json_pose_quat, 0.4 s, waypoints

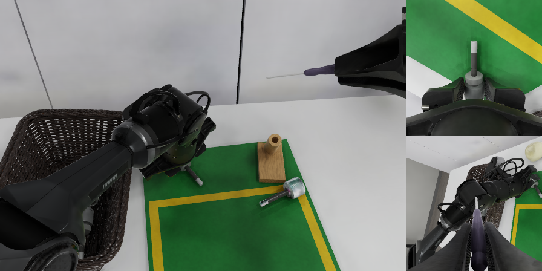R 336 -210 326, 48 77 -43, 19 -57 -80, 10. L 505 -35 24, 45 -5 -89, -46 85 -28, 30. Camera 5 -9 583, 70 -10 -71, -14 -99 0
{"right": {"position": [0.336, -0.210, 0.326], "rotation": [0.465, -0.844, 0.033, -0.266], "gripper": 0.010}, "left": {"position": [0.505, -0.035, 0.024], "rotation": [0.214, -0.264, 0.936, -0.087], "gripper": 0.030}}

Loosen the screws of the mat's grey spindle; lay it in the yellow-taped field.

{"right": {"gripper": 0.000}, "left": {"position": [0.477, -0.050, 0.061], "rotation": [0.218, -0.261, 0.937, -0.083], "gripper": 0.000}}
